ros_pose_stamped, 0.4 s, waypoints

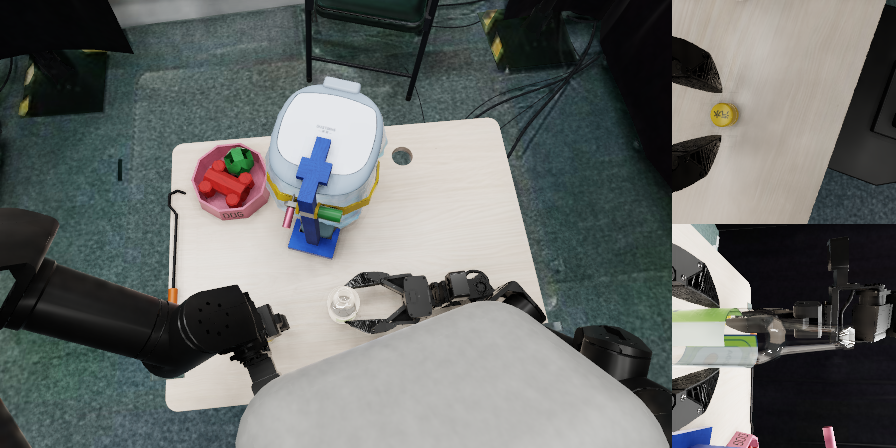R 261 3 73, 0 100 -1, 100 0 0, 61. L 224 168 33, 0 0 -100, -31 95 0, 43. Camera 153 33 914, 31 -3 -95, -9 -100 0
right_pose: {position: {x: 0.2611, y: 0.0030, z: 0.0729}, orientation: {x: -0.500, y: -0.502, z: -0.498, w: 0.499}}
right_gripper: {position: 0.0610}
left_pose: {position: {x: 0.2244, y: 0.1683, z: 0.0328}, orientation: {x: -0.156, y: 0.988, z: 0.001, w: 0.002}}
left_gripper: {position: 0.0432}

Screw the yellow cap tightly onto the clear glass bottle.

right_pose: {position: {x: 0.2611, y: 0.0030, z: 0.0729}, orientation: {x: -0.501, y: -0.502, z: -0.498, w: 0.499}}
right_gripper: {position: 0.0200}
left_pose: {position: {x: 0.2238, y: 0.1702, z: 0.0163}, orientation: {x: -0.157, y: 0.988, z: 0.002, w: -0.001}}
left_gripper: {position: 0.0000}
